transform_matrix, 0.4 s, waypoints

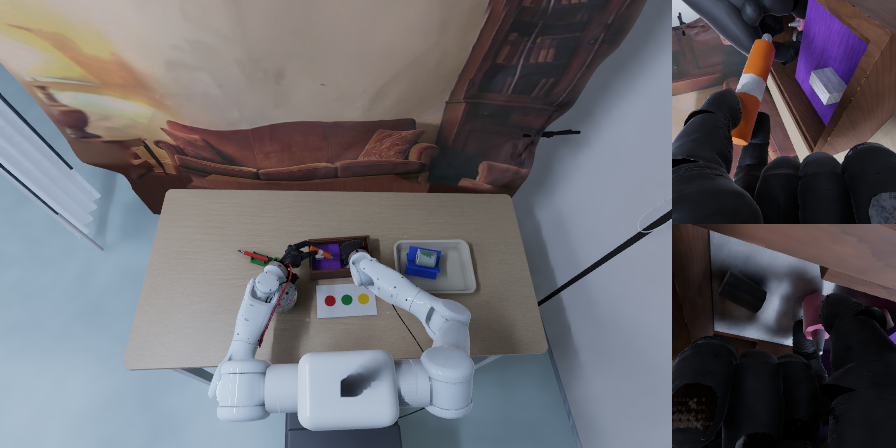R 527 -37 21, -2 52 -86, -96 22 16, 16, tips 12 -135 186, 8 -161 188, -5 -135 119, 4 -134 105, 26 -135 103. L 520 81 139, 23 -96 18, 83 10 -54, 16, tips 21 138 189, 21 166 184, -2 143 106, 14 142 90, 39 133 86. Camera -103 27 1410, 50 -2 -87, -4 -100 0
right matrix: -0.271 -0.962 -0.023 0.527 -0.828 0.221 0.516 -0.037 -0.491 0.159 -0.856 0.021; gripper: 0.016; thumb: 0.012 -0.135 0.186; index: 0.008 -0.161 0.188; middle: -0.005 -0.135 0.119; ring: 0.004 -0.134 0.105; little: 0.026 -0.135 0.103
left matrix: -0.502 0.833 0.232 0.520 -0.280 0.098 -0.955 0.081 -0.818 -0.545 0.184 0.139; gripper: 0.016; thumb: 0.021 0.138 0.189; index: 0.021 0.166 0.184; middle: -0.002 0.143 0.106; ring: 0.014 0.142 0.090; little: 0.039 0.133 0.086

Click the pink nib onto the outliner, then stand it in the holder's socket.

right matrix: -0.266 -0.964 -0.015 0.529 -0.827 0.220 0.518 -0.037 -0.496 0.150 -0.855 0.077; gripper: 0.000; middle: -0.006 -0.136 0.119
left matrix: -0.502 0.833 0.232 0.520 -0.279 0.098 -0.955 0.081 -0.819 -0.544 0.184 0.139; gripper: 0.003
